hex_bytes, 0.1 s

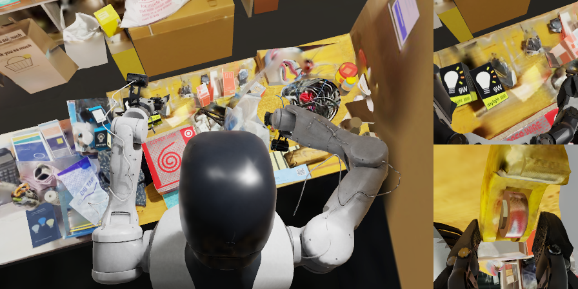R 223 1316 531, -4 93 36, -99 -7 8, 61. L -258 1136 563, 11 59 80, 99 -2 -12, 120. Camera 1351, -1 95 31, 100 1 0

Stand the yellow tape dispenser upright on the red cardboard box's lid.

7F87FD7F87FB8037F8D43800800800800800800000
